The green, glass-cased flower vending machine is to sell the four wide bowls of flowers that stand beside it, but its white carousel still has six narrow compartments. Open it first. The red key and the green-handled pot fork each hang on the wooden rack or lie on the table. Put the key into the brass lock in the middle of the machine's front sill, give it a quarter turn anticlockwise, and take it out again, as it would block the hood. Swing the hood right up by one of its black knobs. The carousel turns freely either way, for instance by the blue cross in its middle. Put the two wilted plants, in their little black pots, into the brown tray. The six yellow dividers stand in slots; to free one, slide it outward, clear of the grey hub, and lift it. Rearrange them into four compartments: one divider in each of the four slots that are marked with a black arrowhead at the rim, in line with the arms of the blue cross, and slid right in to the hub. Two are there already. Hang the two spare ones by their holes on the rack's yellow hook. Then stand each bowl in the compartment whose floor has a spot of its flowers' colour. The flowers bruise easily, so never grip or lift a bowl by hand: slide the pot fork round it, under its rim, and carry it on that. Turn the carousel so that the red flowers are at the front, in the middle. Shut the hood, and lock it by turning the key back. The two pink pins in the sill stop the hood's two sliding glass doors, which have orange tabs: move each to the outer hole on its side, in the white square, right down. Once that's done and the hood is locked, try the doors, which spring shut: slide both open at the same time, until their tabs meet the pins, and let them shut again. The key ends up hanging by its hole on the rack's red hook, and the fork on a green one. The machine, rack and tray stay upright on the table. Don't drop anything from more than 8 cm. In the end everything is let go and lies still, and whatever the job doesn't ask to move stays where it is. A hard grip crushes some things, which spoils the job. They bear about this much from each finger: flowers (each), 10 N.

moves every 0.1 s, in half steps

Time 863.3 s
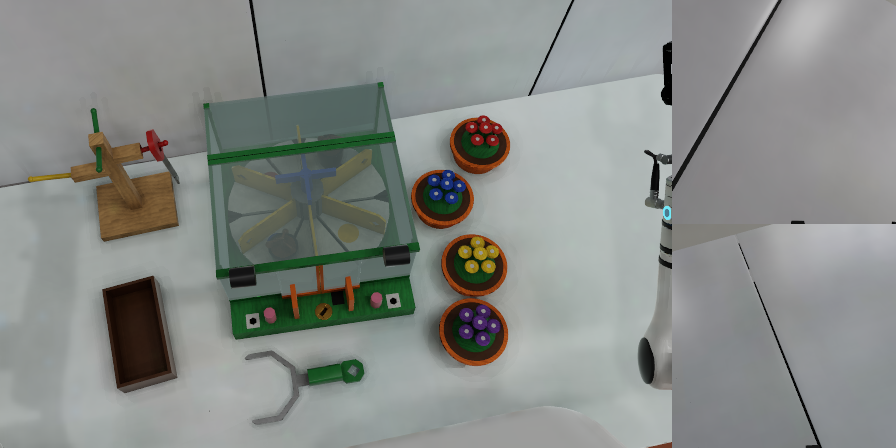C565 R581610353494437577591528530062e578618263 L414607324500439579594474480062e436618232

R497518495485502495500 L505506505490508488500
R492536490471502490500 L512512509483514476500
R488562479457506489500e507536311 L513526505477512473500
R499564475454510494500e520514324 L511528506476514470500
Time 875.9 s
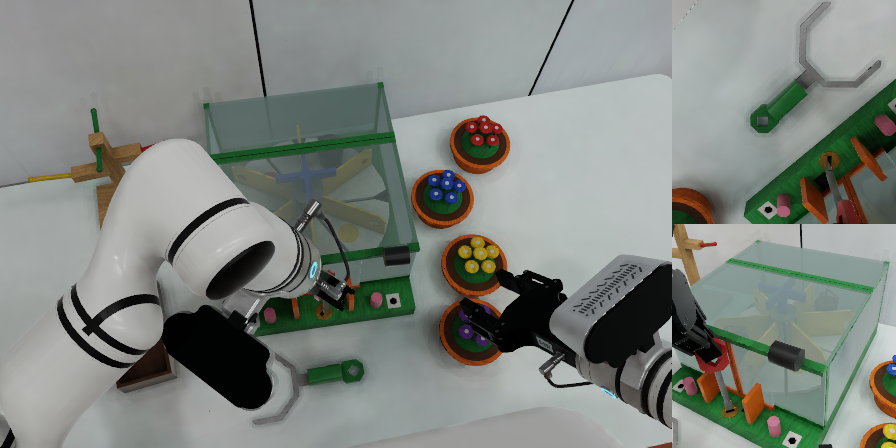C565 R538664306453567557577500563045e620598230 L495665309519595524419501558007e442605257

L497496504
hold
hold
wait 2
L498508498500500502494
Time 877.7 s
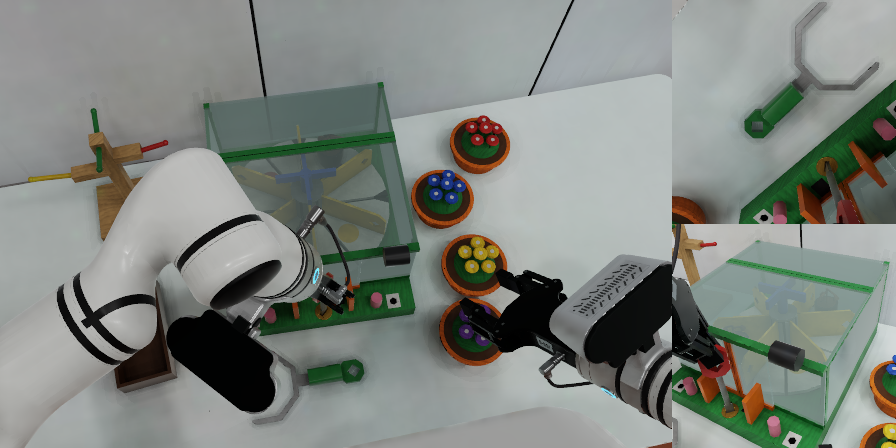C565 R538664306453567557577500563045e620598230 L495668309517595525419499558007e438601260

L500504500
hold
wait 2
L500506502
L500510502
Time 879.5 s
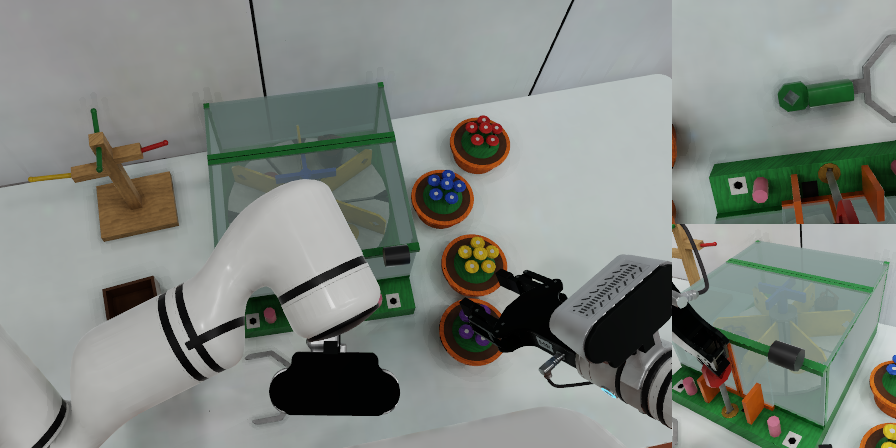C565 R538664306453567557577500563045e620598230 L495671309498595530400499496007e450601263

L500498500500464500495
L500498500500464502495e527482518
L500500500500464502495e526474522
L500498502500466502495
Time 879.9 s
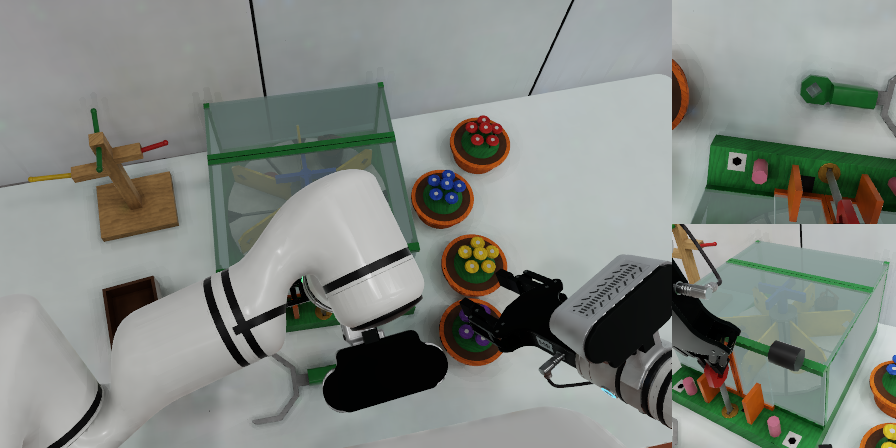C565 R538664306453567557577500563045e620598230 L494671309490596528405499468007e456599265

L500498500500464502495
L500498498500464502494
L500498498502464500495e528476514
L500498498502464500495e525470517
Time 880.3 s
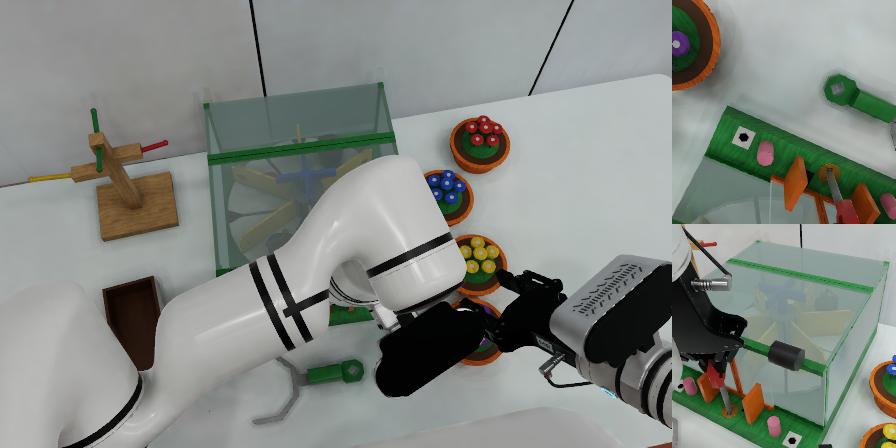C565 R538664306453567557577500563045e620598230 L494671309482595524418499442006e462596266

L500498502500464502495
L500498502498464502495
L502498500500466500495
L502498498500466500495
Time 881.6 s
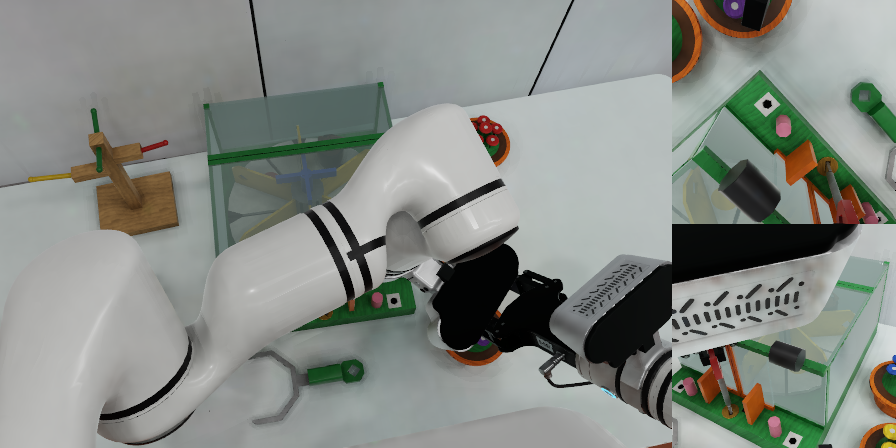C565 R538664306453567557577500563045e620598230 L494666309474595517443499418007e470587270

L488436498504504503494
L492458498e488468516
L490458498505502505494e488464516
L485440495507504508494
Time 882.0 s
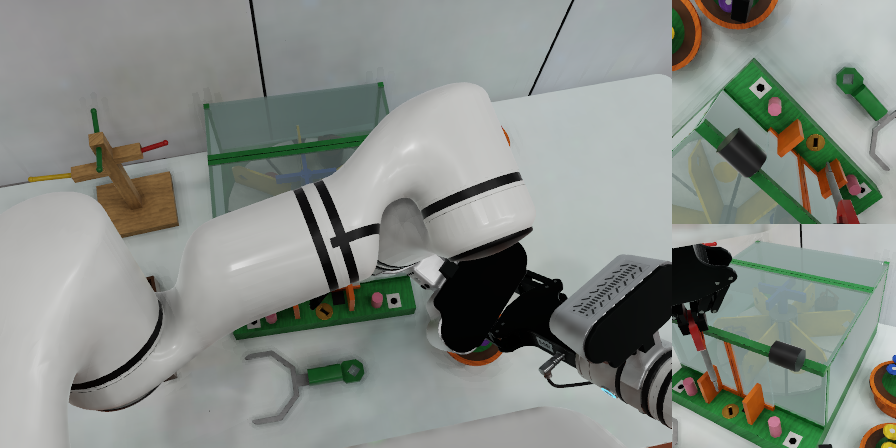C565 R538664306453567557577500563045e620598230 L492656307472594520442500419007e467581273

L481430494508504510494
L476432499508504510494
L475432503508504510494e489448514
L473432504508502510494e491440514
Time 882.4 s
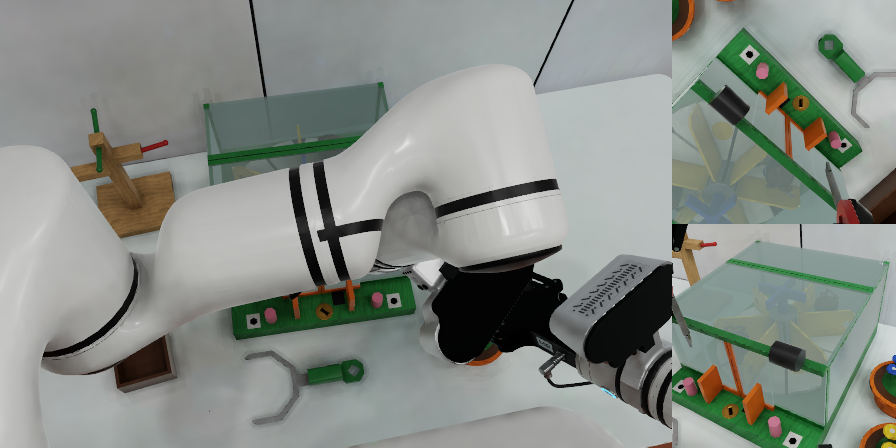C565 R538664306453567558577500563045e620598230 L488642307466590526440500420007e465574276

L468434516510502512494
L463440523510502512494
L465450521508502510494
R479504504492508500500 L460464533506502509494e480454506
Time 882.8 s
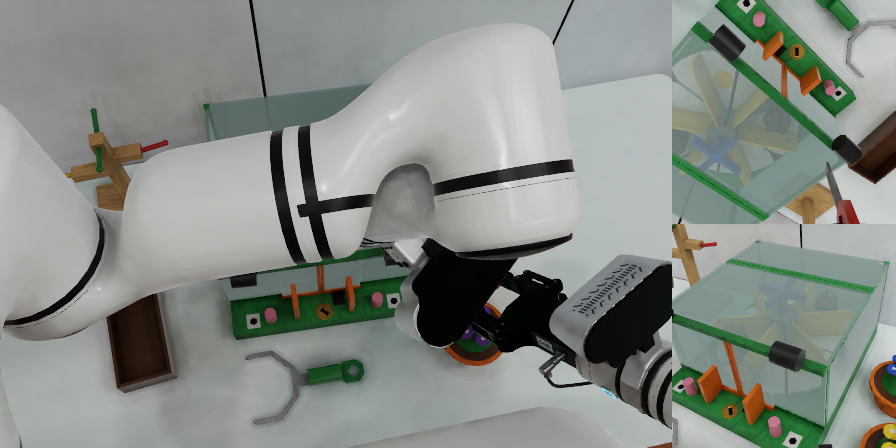C565 R537665306454568557578500562045e619599231 L480631311459585532438500421007e463566277

R457506509484514501500 L456474546506502509494e476454505
R451498508487510503500 L465480540505500505494
R456494507487510501500 L467498540
R458494506484516499500 L461512551502502502495
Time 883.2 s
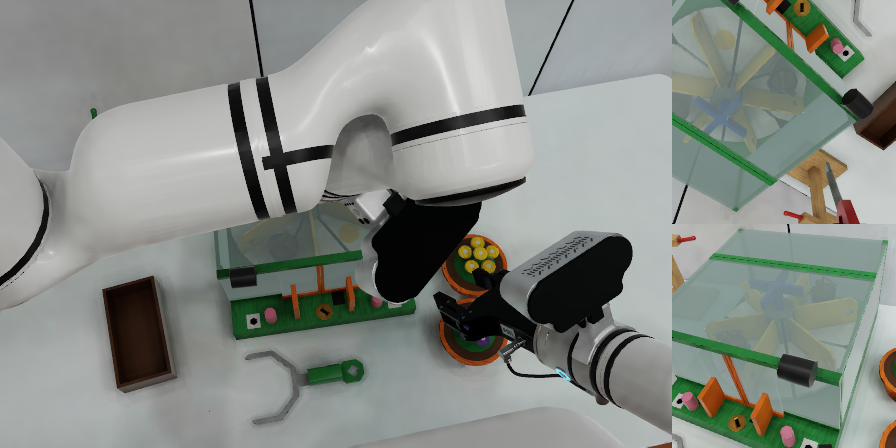C565 R530665308460575554584506553045e610609238 L473628320456583535437499422007e459561278

R448486505485516501500 L456516556501502504494
R452482504488516500500 L462526553498506502494
R458478504489518496500 L464532554498506498495
R459474502489518496500 L463536551498506498494
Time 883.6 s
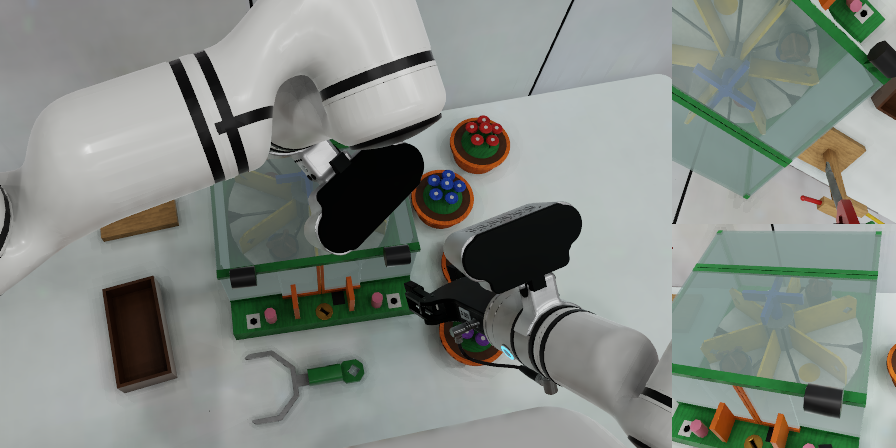C565 R523662309470581551591509540045e592618249 L466633331457583536433498426007e454563278

R462474504493518496500 L463540549495510497495
R468476506495518493500e416500568 L465546548493512496495
R471476504495520493500e421490575 L465546548493512496495
R473474513500518490500 L470550545491518494495
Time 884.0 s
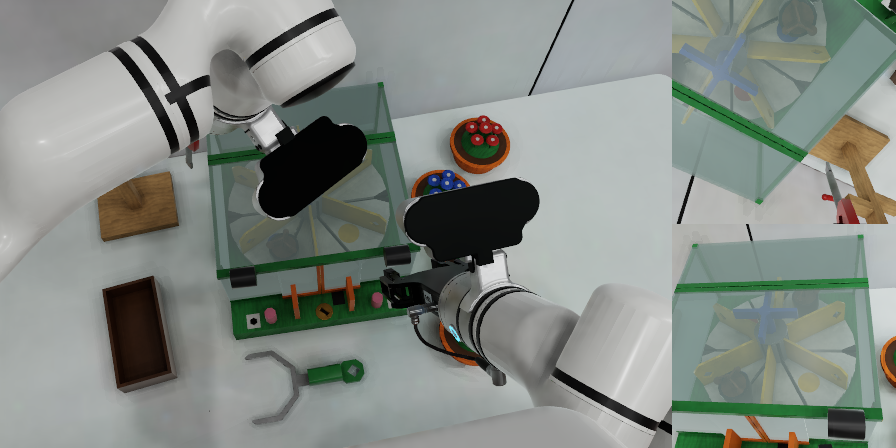C565 R518658310482584551597505525045e575619260 L459642342463586536425496434006e450566277

R474478517500522488500 L473554541489522492495
R477484512500518490500 L475546532489516494495
R483490505501504494500 L478540526491518492495
R496496501 L489542522490524490495
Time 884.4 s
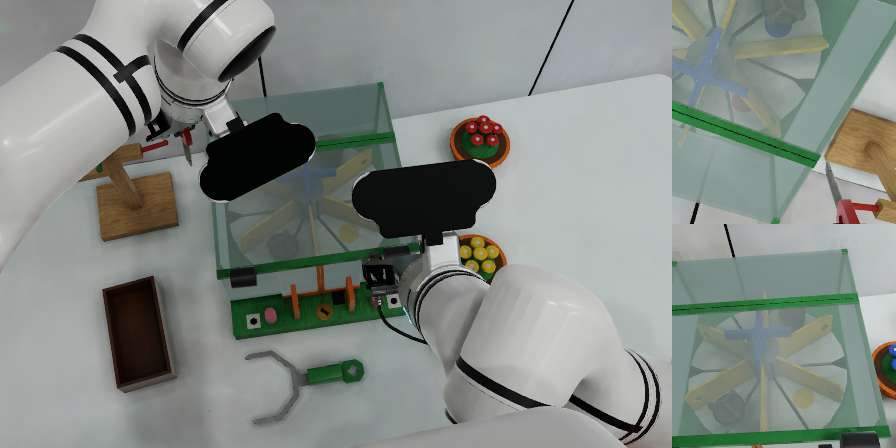C565 R515656312492585552599500515045e563616267 L455651348474590535415495448006e447569277

Re512484531 L483534515491516494495
Re515480538 L487526512493514494495
R503498505 L498528508493520492495
L492524507493516492495
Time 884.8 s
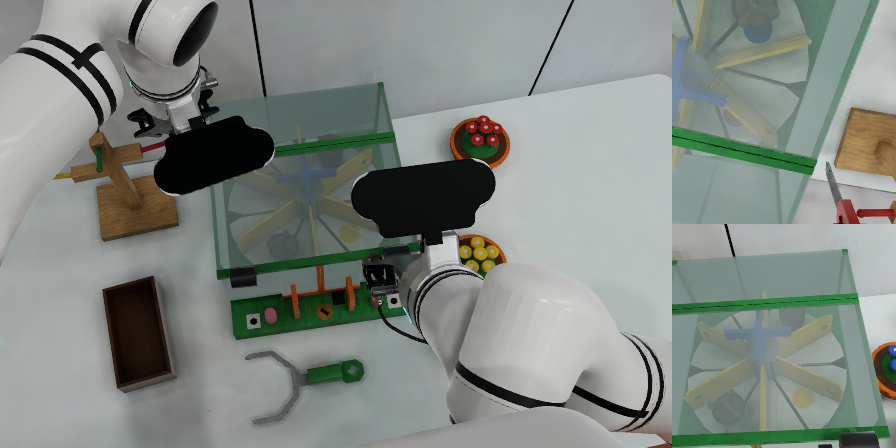C565 R515655312492585552599499516045e565614271 L452656351482593533408496461006e446571276

Re510482529 L491518506495510495495
Re514474540 L495516505497510495495
R501498504 L502514502497514495495
L496516501495512495495
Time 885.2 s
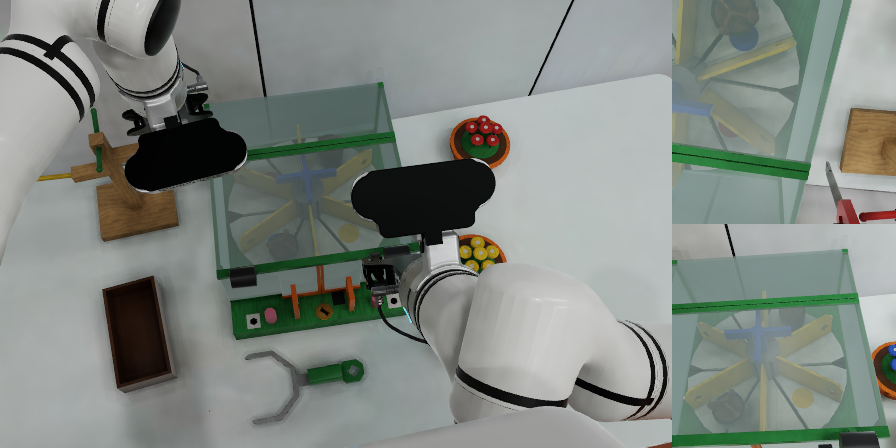C565 R515655312492585552599499516045e566612275 L451658352488594531405497470006e446572276

L495514503497510495495
Re510470539 L500514502497512495495
Re511466543 L502512500496508497495
R503496507 L498506500
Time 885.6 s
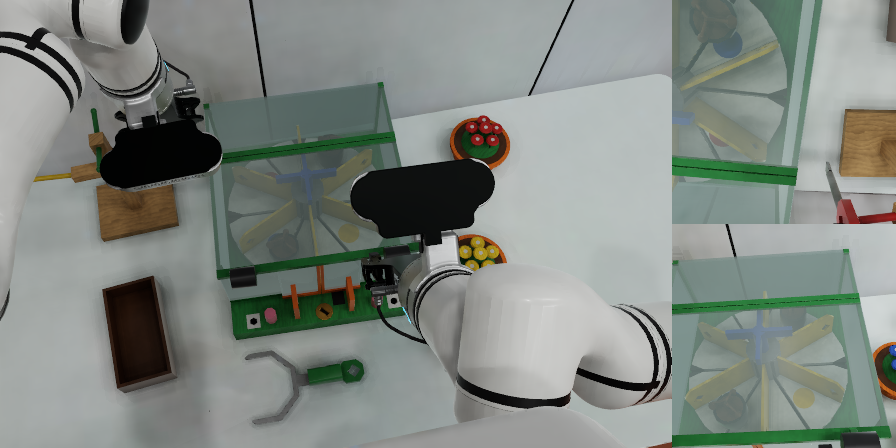C565 R515655312492585552599499516045e567608279 L450660352491595529403499475006e448573276

L508502502
hold
hold
hold
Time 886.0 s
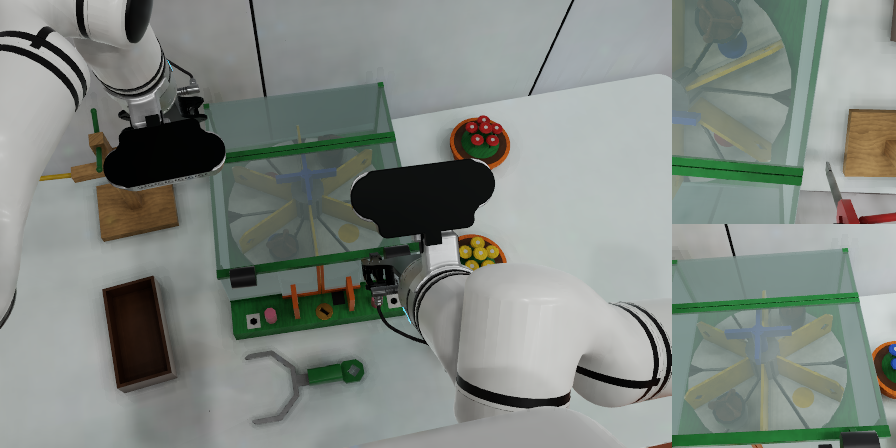C565 R515655312492585552599500516045e567608280 L450660353491595530403499476006e449573276

hold
hold
hold
hold
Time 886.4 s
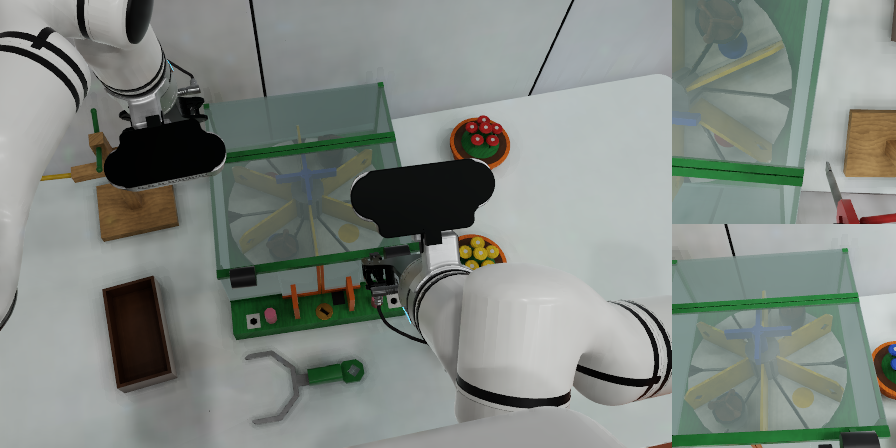C565 R515655312492585552599499516045e567608280 L451661353492595530403499476006e448573276

L495500497498500498495
L489498494499500496495
L483498494e478500497
L477500495
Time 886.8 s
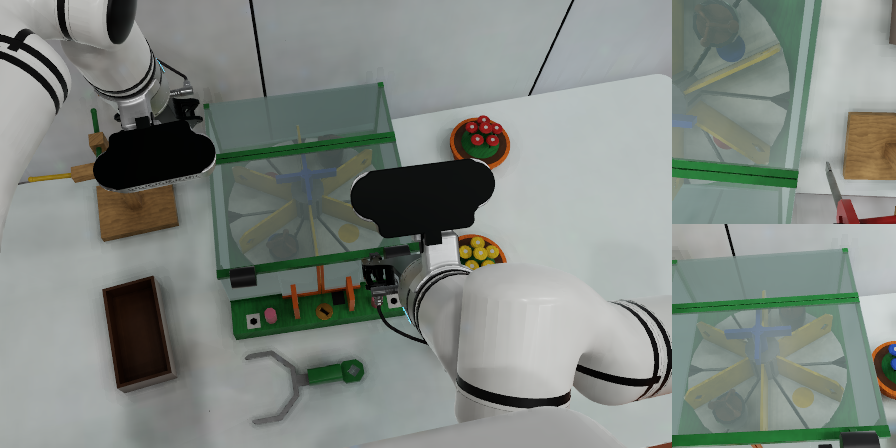C565 R515656312492585552599500516045e567607280 L449661352494595529403501476006e445573276

L478500495498498500495
L481500494e500498500
L486500497
L486502497
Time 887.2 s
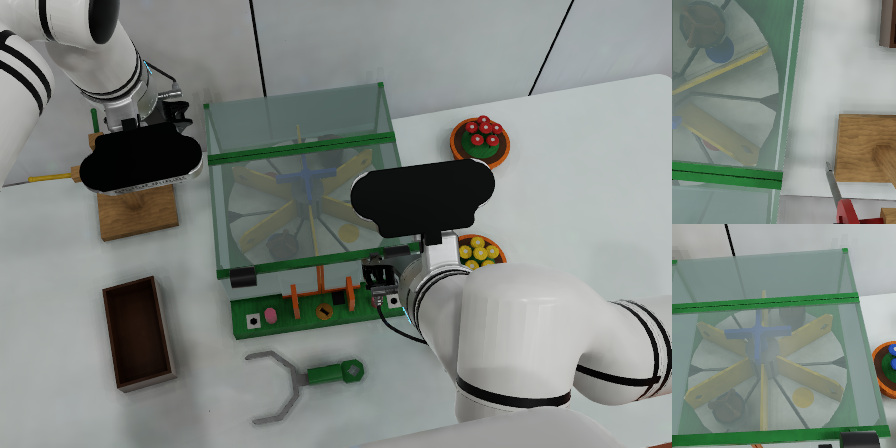C565 R515656312492585552599500516045e567607280 L447661351494596528403501476006e444573276

L482502496
L484502497498500502495e502500500
L488500498498500502514e508498502
L500500500500500500510
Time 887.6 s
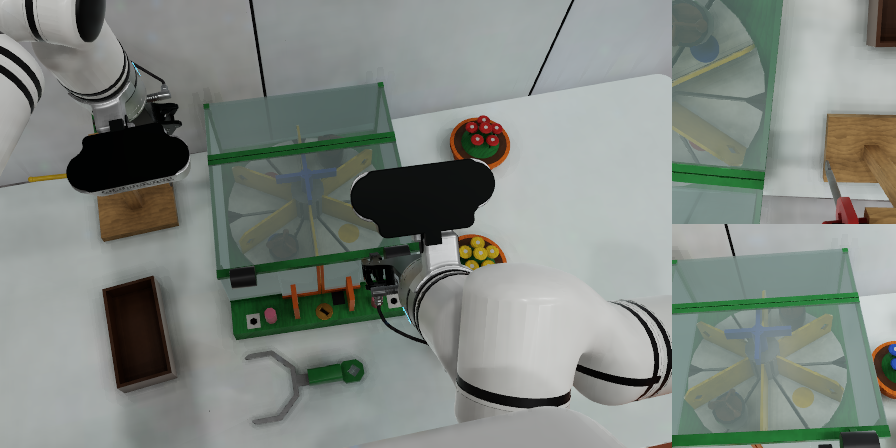C565 R515656312492585552599500516045e567607280 L444661351494596528403500476012e444573276

L504500501500500500506
hold
hold
hold
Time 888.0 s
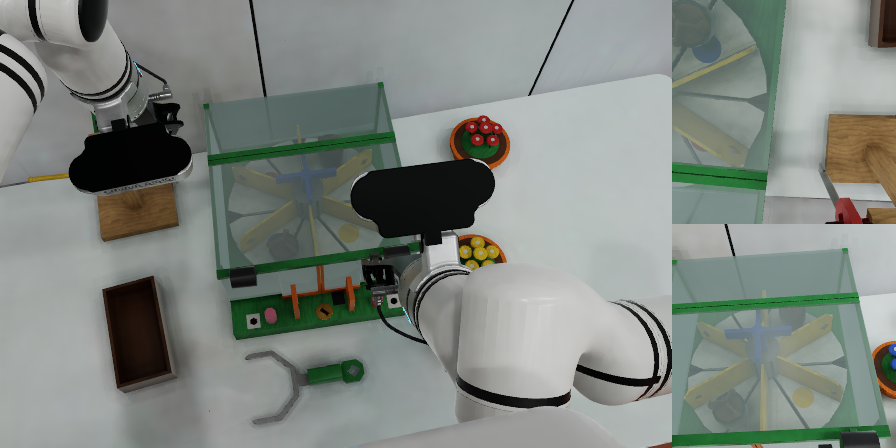C565 R515656312492585552599500516045e567607280 L445661351493596528403500476015e444573276

hold
hold
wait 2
R499510506 L499486494
R500518510 L502474492
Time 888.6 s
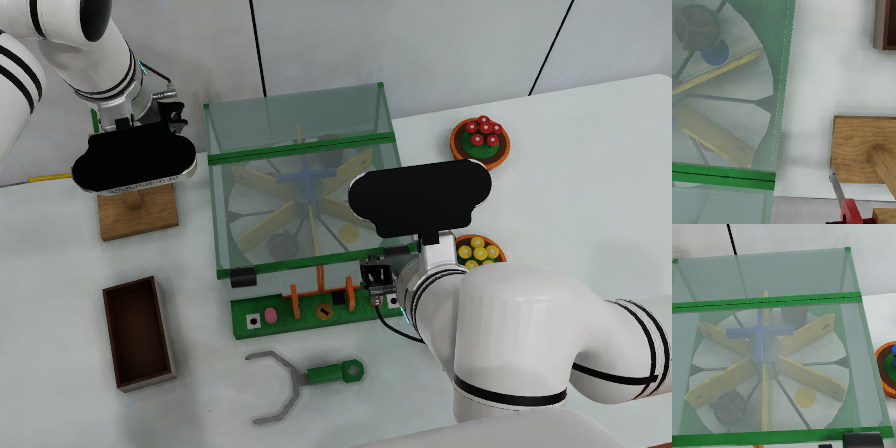C565 R514657313492585552599500516045e567607281 L446660350494596528403501476015e442573275

R501518513 L491472492
R502510509e510484519 L491484496
R501508506e510480522 L493488494
R500506510 L495486495
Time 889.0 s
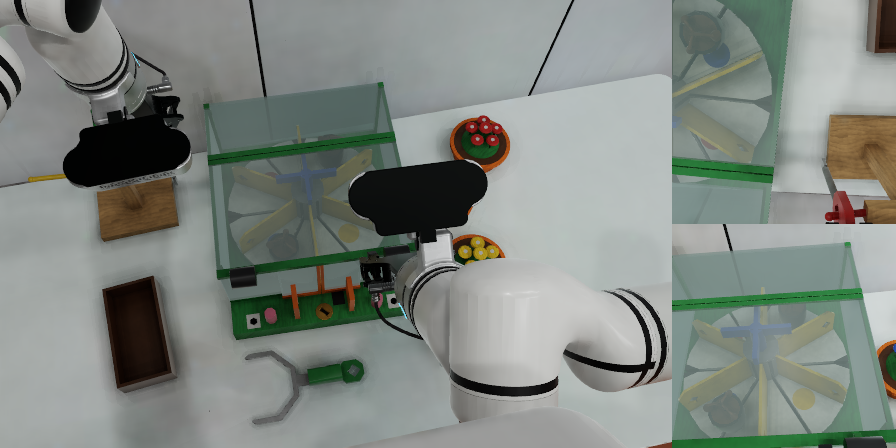C565 R514659314492585552599500516045e569605283 L446656349494596528403501476015e439571275

R500508508 L493486494
R499508504 L495488495
R501508504e506488511 L495488495
R501508506e507484514 L495488497
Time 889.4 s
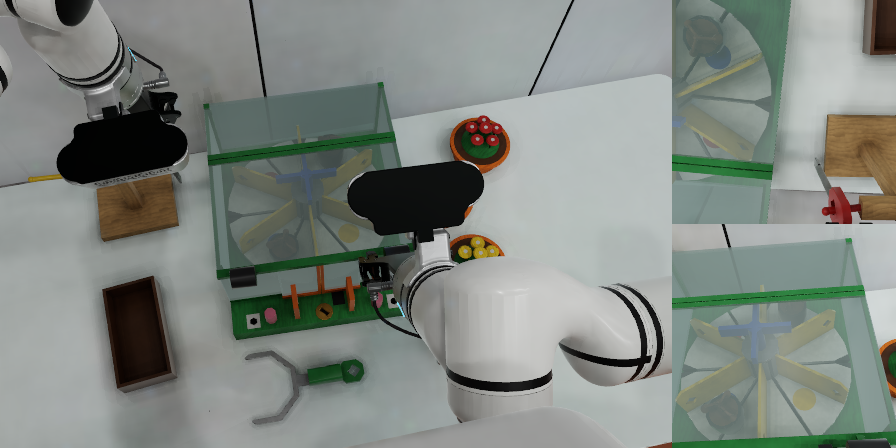C565 R514661315492585552599500516045e570604284 L446653348494596528403501476015e437570274

R500506508 L495490497
R499504504502500500495 L496494497
R500500500502500502495 L496498499
R500498500500500502490 L496500499
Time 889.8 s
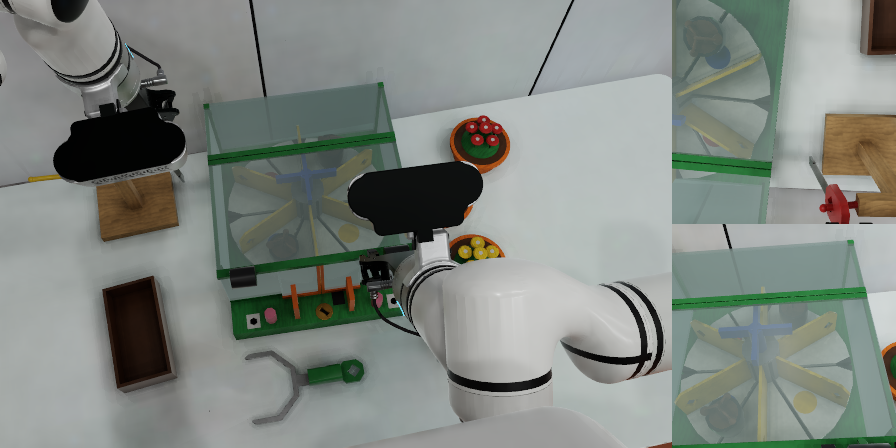C565 R514662316491585553599500516040e570603284 L446652348494596528403501476015e436569274

R502500500500502500490 L496500499
R500500500500502500490
R500500500500500500490
R500500502500500500490
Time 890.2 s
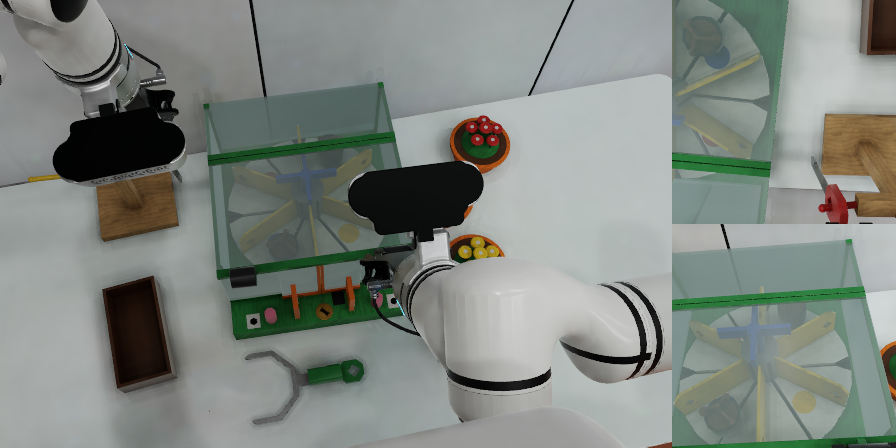C565 R514662316492585553599500515027e570604284 L445652348494596528403501476015e436569274

R500500500500500500490
R498500500500500500490
R500500500500500500495
R500500500500500500495
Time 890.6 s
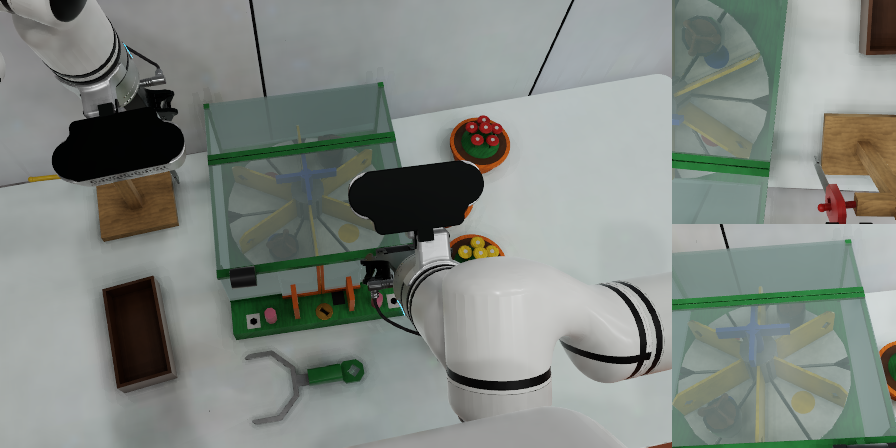C565 R514662316492585553599500515026e570603284 L445652348494596528403500476015e436569274

R500500500500500500495
R500500500500500500505
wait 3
R499474506
R498450510
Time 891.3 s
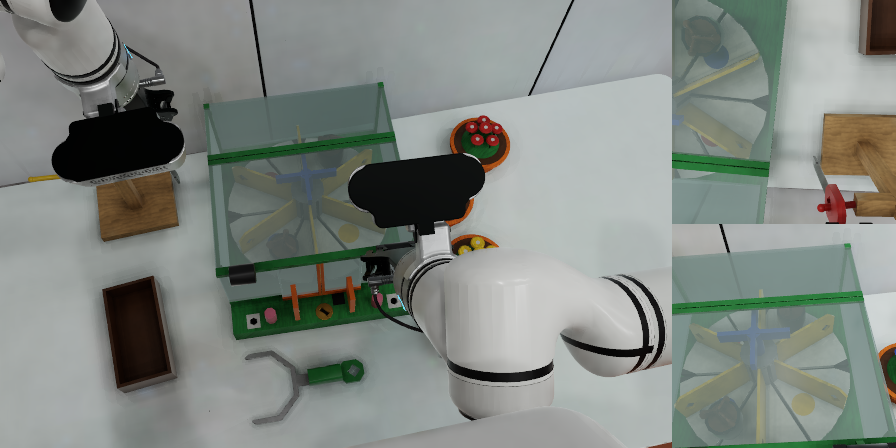C565 R514659316492585552599500515026e569602286 L445652348494596528403500476015e436569274

R496438518
R495438522
R496440528e491452535
R495440532e493448535
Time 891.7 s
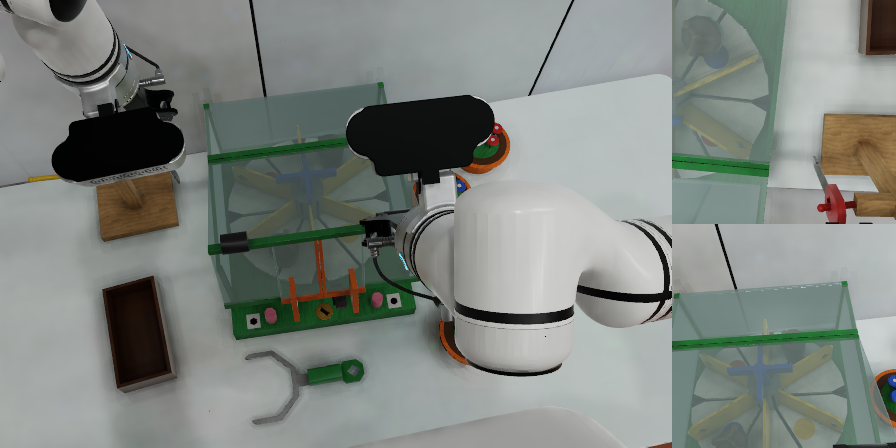C565 R513647321492585552599500515026e567595291 L445652348493596528403500476015e436569274

R494442540
R493446542
R492448547
R493450554
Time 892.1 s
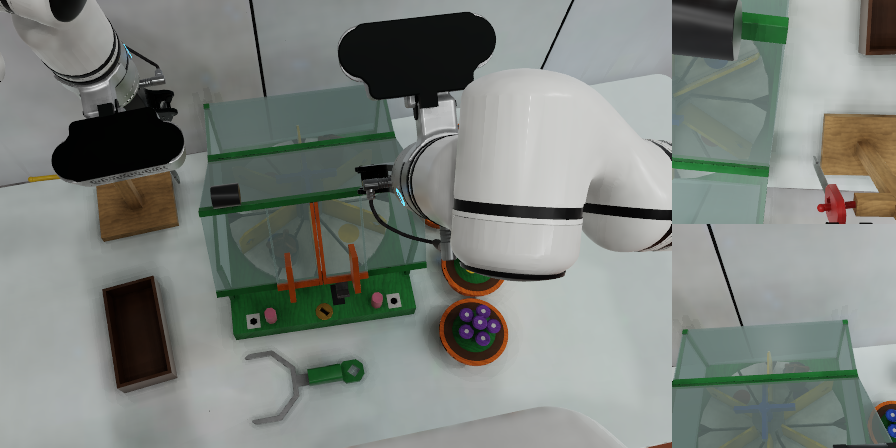C565 R512637329492585551599500516026e565587295 L445652348493596528403500476015e436569274

R492456558e505448524
R492460560e506448522
R490464565
R491472563
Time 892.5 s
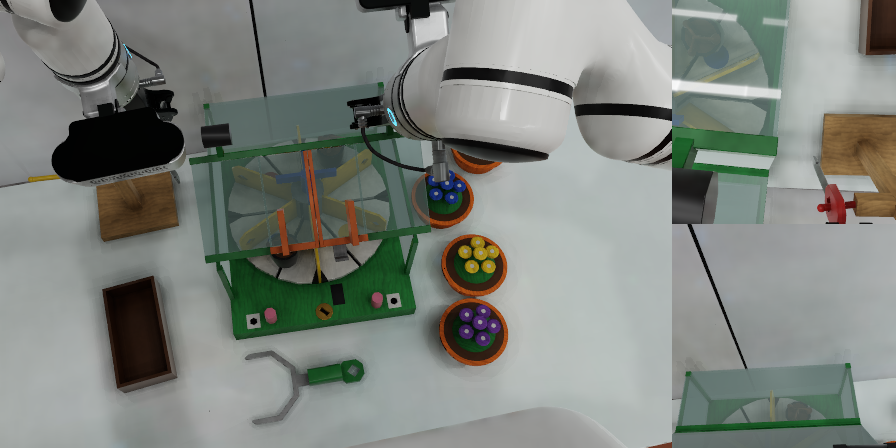C565 R510629341492585552599500516026e565578299 L445652348493596528403500476015e436569274

R491480562
R491484562
R491490562
R491496563
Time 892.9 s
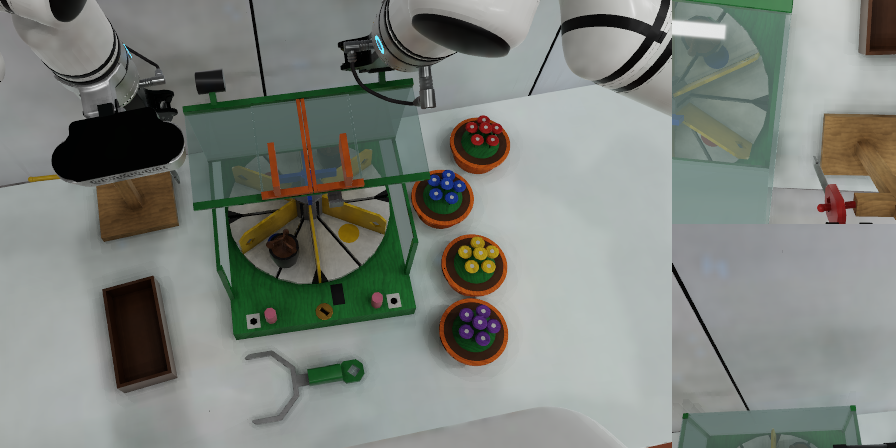C565 R508627354492585553599500516026e563574300 L445652348493596528403500476015e436569274

R491502562
R493504552
R497504534
R498506528
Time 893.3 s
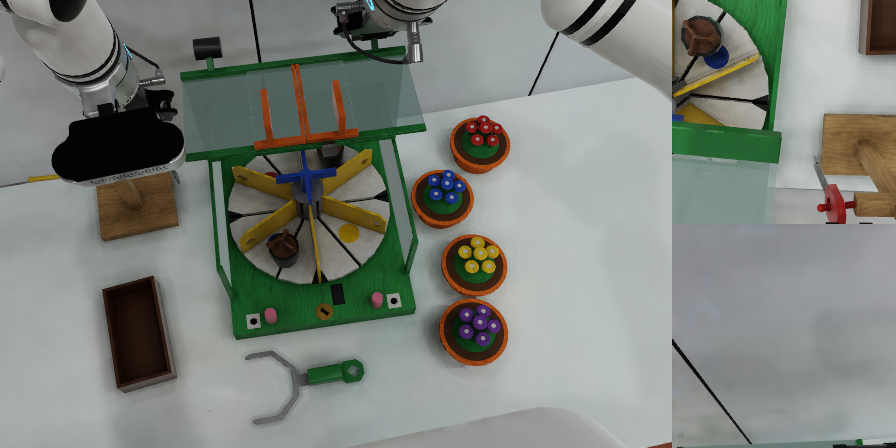C565 R506628363492585553599500516026e560571300 L445652348493596528403500476015e436569274

R498506528
R499506524
R500506520
R501504516
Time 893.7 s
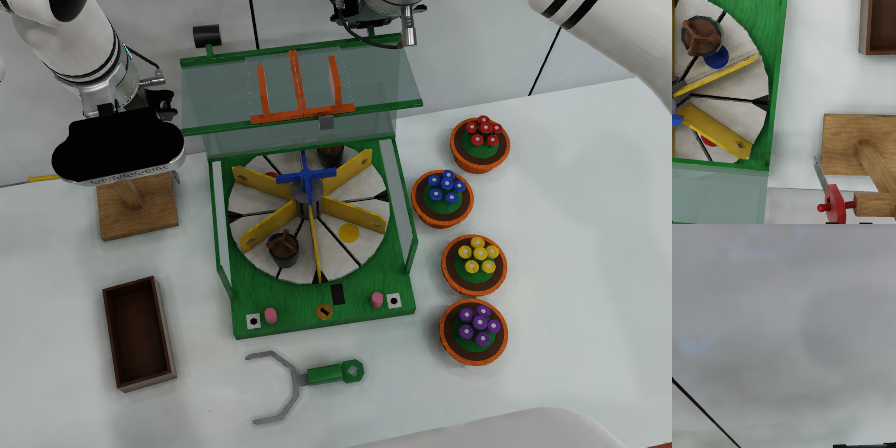C565 R506629368491585552599500516026e558571300 L445652348493596528403500476015e436569274

R501504513
R502502511
R502504511
R502504511
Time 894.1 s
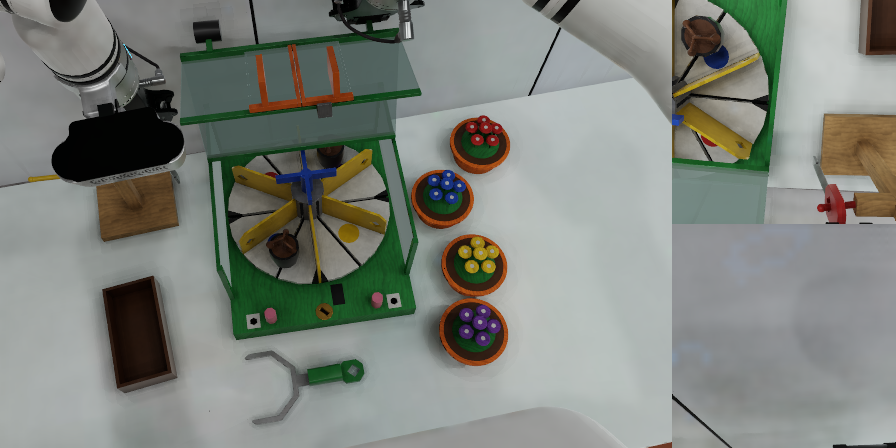C565 R505630370491585552599500516026e556570299 L445652348493596528403500476015e436569274

R501504513
R502502511
R501500504500502500519
R502500500500500500519
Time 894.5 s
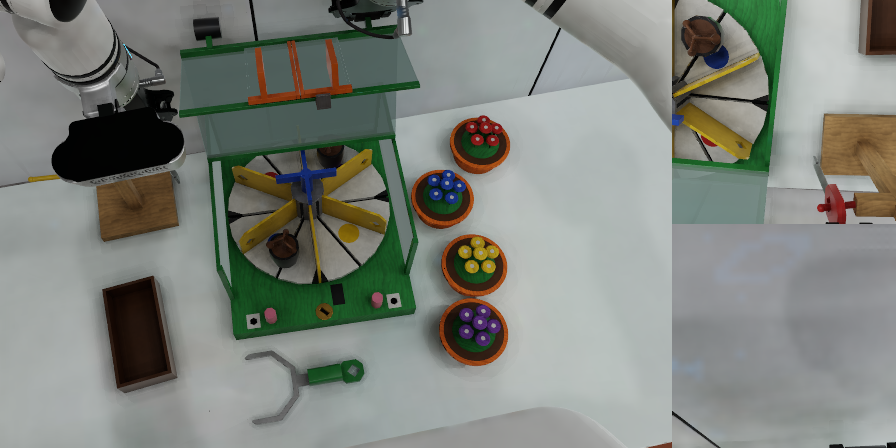C565 R505630372492585553599500516036e555570299 L445652348493596528403500476015e436569274

R502500500500500500513
hold
hold
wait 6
R502486492 L505496487504514499500
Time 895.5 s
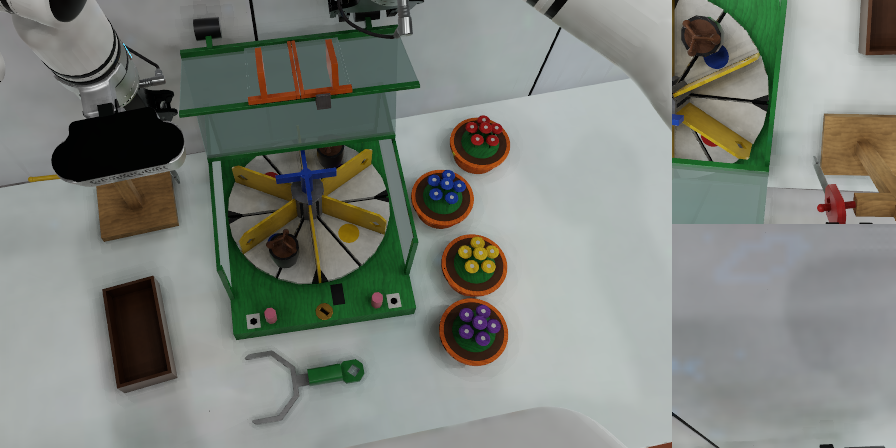C565 R505630371492585553599500515043e556570299 L446652348494596528402501478015e434570273

R503474484 L507492475511528496500
R502468482 L503492468515532497500
R504470480 L503492468515530497500
R502482488 L521492470515532497512
